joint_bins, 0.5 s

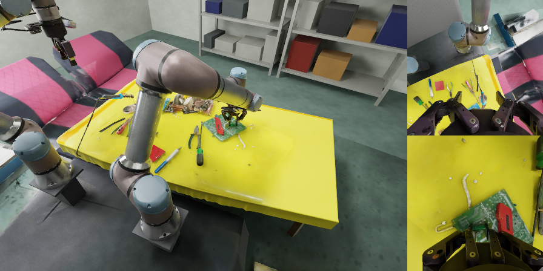R joints 69 -62 97 -125 -90 -45, 625 -380 41, 0 0 -100, -42 91 0, 33. L joints 68 -115 96 -70 -90 -1, 317 294 412, 0 0 -100, 36 93 0, 87. Camera -277 -577 823, 67 28 -69, 38 -92 0

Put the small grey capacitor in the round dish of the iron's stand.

120 105 130 149 128 144 139 128 128 128 128 128 128 255
